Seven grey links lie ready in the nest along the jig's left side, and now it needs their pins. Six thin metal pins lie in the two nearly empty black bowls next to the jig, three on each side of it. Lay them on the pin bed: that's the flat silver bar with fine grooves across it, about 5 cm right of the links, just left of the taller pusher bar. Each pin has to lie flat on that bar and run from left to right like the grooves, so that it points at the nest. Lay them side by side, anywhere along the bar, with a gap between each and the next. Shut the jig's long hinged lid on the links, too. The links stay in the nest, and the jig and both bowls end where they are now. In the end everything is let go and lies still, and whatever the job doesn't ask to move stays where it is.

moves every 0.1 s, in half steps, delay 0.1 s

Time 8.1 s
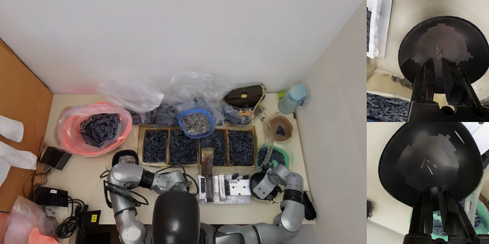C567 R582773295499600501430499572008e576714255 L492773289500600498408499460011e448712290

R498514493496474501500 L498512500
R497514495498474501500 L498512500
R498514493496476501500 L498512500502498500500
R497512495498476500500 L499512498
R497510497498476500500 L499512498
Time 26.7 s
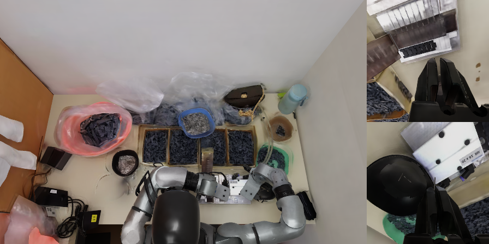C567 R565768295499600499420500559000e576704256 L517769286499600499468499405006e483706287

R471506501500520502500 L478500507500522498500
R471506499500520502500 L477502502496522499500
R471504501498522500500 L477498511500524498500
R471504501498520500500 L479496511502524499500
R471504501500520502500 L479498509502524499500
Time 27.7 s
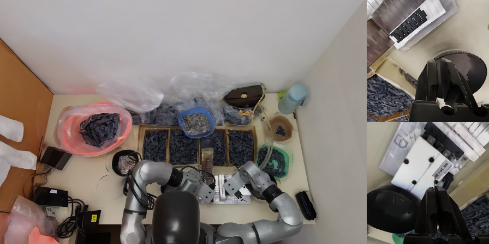C567 R554770296500600498442501581000e576707258 L505768289498600498439498421006e471697290

R470500505502520500500 L479498509500524498500
R468500506501520502500 L477498511500526498500
R472500505501518502500 L479496511502522499500
R472500503500520500500 L477498509502524499500
R470500505500520500500 L475500510500526498500
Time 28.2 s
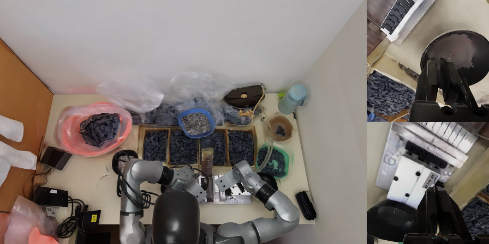C567 R548770296499600499455501589000e575710261 L499768291499600498427498432006e464694290

R472502503500518500500 L477500511500524498500
R476502504502520499500 L477502511502524499500
R474502504502520499500e488504524 L477504511502526499500
R474502504502518499500e487500526 L477506511502524500500
R477506501500518500500 L482510508502524500500
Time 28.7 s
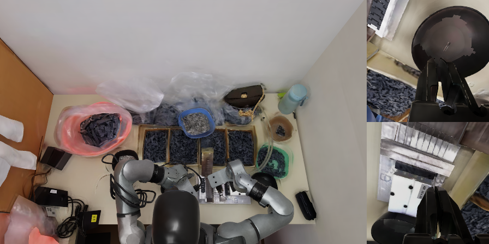C567 R543770298500600499470500595001e572713265 L493768293500600498417499445006e458693289

R476510496498516501500 L484512508502522500500
R477506501500514500500 L484512508500520498500e479512501
R479504503500512500500 L486512507500516498500e481514501
R483504502502510500500 L490512506500514498500
R484504504502510500500e489496518 L495514505502514500500
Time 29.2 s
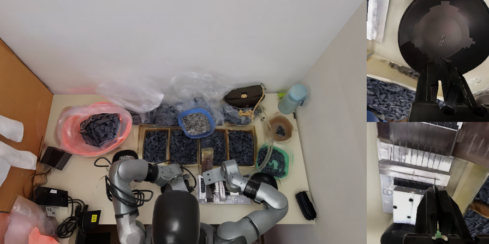C567 R538772297499600497482502598001e569715269 L489771294500600498410499456006e454695289

R486504505504510501500e489494518 L495514505502514500500
R484508498500508500500 L497514505502512500500
R484510496498506500500 L497512503500512500500
R485504502500504500500 L497512503500510498500
R489502503502504500500 L500508502500508498500
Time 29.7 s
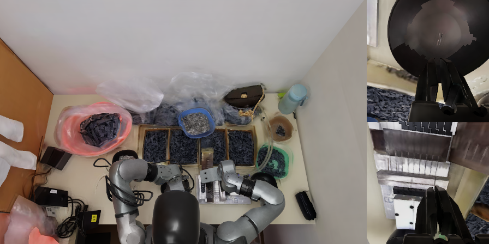C567 R536773298500600498489502599001e567715272 L488774295499600498407499464006e454696290

R491504504502504500500 L500508502500508498500
R491504504502504500500 L500508502500508500500
R491506504502504500500 L500510500500508500500
R493506502502504500500 L502510500500508500500
R491506502502504500500 L502512500500508498500
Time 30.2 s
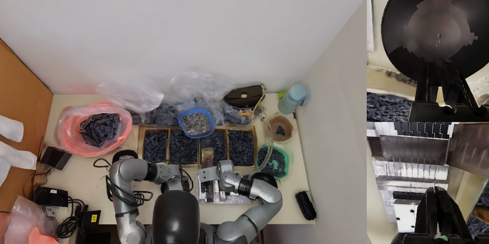C567 R535774298500600498494502600001e566717273 L488775295499600498405499469006e454697290

R491508502502504500500 L501510502500508498500
R491508502502506500500 L500510502500508500500
R493508502 L501510502502508500500
R493506504502504500500 L502512500500508500500
R493506504502504500500 L502510500500508498500
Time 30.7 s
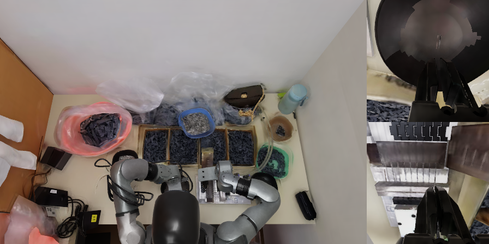C567 R535775298500600497499503600001e565718274 L488777295499600498404499474006e455698290

R493504502 L500506500
R495502503
R495500503
R493500502
R493500502
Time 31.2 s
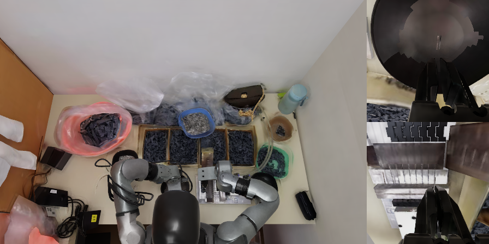C567 R534776298500600497501503600001e565719274 L488778295500600499403499476006e455699291

R495498503
hold
hold
hold
hold
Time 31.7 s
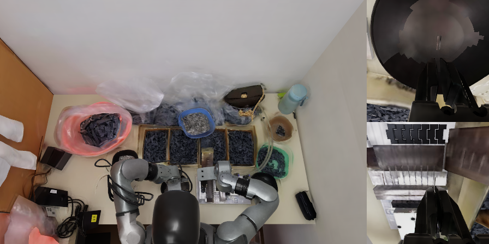C567 R534776298500600498501502600001e564719274 L488778295500600499403500476006e455699291

hold
L502502500
L504504499500502502500
R500502500 L505508497
R500504502 L505508497
R501506502 L504508499
R501506502 L503508503
R504508501 L501508504
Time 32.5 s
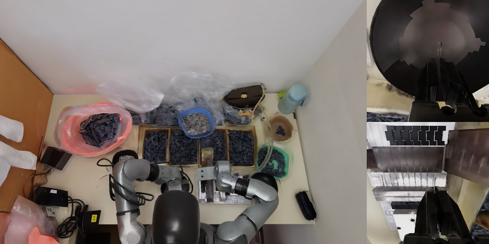C567 R534777298500600498501502600001e564719274 L489780294499600497402499478006e456700291

R501508502 L501508504
R501508502 L500508502
R501506502 L501508502
R502508500 L500506502
R502510499 L501504502
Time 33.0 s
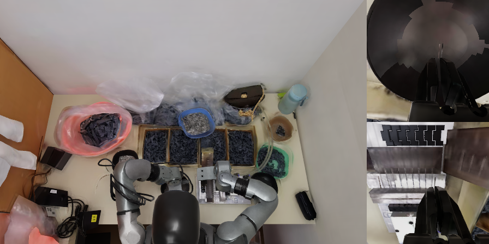C567 R534778299500600499501501600001e564720274 L489782294499600497402499478006e456702291

R502510499 L501506502
R502508499 L500506502
R502508499 L500506502
R502506499 L498506500
R502504499 L496506499
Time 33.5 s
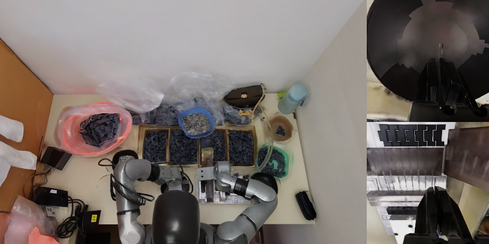C567 R534779299500600499501501600001e564721274 L489782294499600497402499478006e456702291

R502504500 L496506499
R502504499 L496506499
R502504499 L496506499
L498504500
L498504500
L496506499
L496506499
L496506499
L498504500
L498504500
L496506499
L496506499
L496506499
L500502500
L502500500
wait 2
L503500497
L503500495
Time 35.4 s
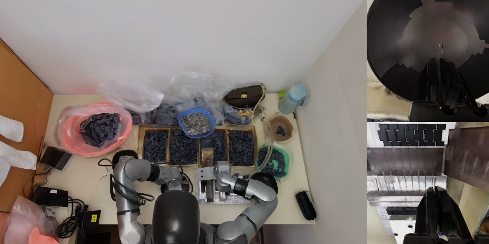C567 R534779299500600499501501600001e564721274 L489782294499600498402499479006e456702291

L504500493
L504500491
L506500485
L507500481
L504500483
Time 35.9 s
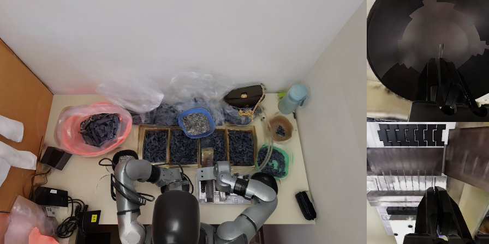C567 R534779299500600499501501600001e564721274 L489782294499600500403499477006e457702291

L503500488
L502500492
L501500496
L501500496
L500500502
L498500508
L499500506
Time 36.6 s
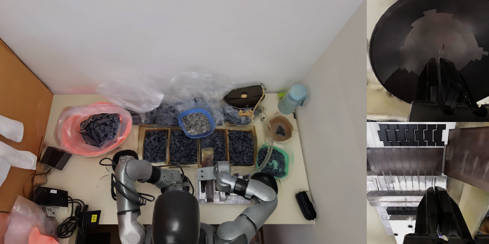C567 R534779299500600499501501600001e564721274 L489782292499600499402499478006e457702291

L499500506
L497500503
L497502503
L497502503
L497504503
L497506503
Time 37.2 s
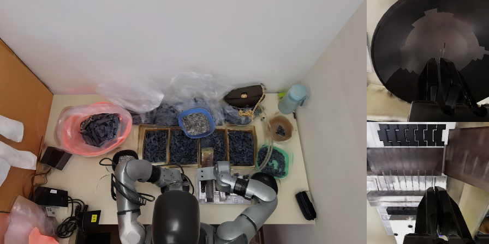C567 R534779299500600499501501600001e564721274 L490782292500600498402499478006e457702291

L496506501
L496506499
L494506499
L493506496
L493506496
L494506499
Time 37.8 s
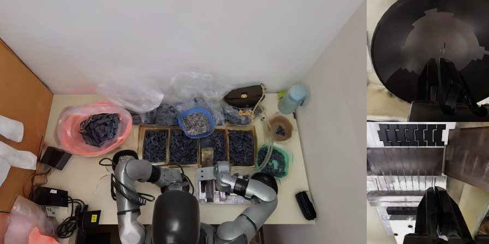C567 R534779299500600499501501600001e564721274 L490782292500600498402500478006e457702291

L494504499
L494504499
L494504499
L494504500
L494504500
L494504499
L496504499
L494506499
L494506499
L494506499
L494504499
R500502498500500500514 L494504499500502500494
R500502498500500500507 L495504497500502500494
L499506498
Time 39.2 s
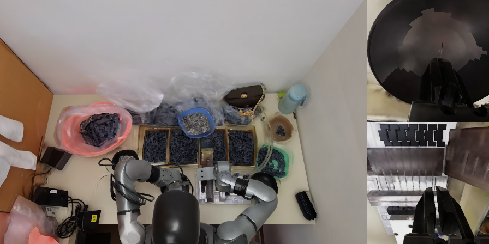C567 R534779299500600498501502600006e564721274 L489782292500600498402499478001e456701291

L499506498
R503504497 L498504500
R503502497 L498504500
R501502496 L499506498
R500500498 L502500499
R500498498 L504494501
R500494498 L504486501
R500492498 L504476501
R498490500 L504472501
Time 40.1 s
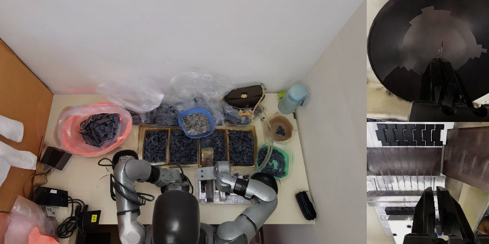C567 R534779299500600499501501600005e564721274 L489781293500600499402500478001e456701291

R500484502 L505470495
R501476504 L509466496
R501474504 L511464497
R499478506 L509474498
R499476506 L511474497
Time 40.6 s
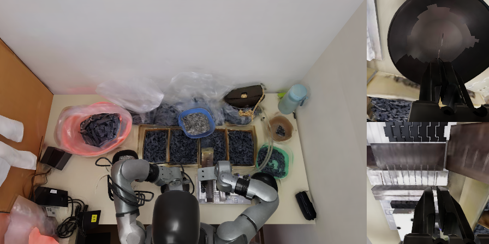C567 R535777298501600497501503600005e565719274 L490774293500600500402500478001e455696290

R500472506 L515470498
R502468507 L517466498
R500472506 L515474498
R497480505 L509484498
R495488505 L506492500
